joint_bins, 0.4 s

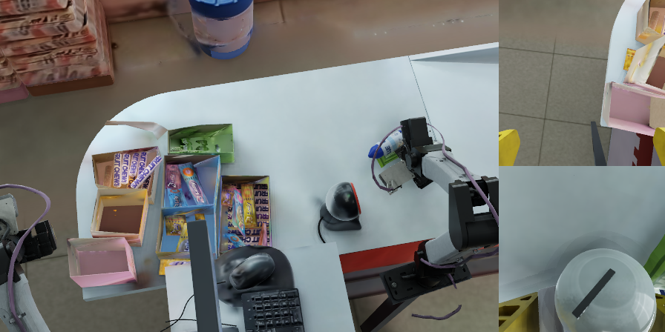R joints -9 85 38 -25 16 -116, 273 -492 28, 26 -33 -91, 95 27 18, 64. L joints 13 76 97 -83 5 12, 273 450 309, 48 2 -88, 0 -100 -2, 94. Camera -209 122 1504, 38 -12 -92, -31 -95 0

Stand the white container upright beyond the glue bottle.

119 111 154 74 92 148 61 128 128 128 128 128 128 255
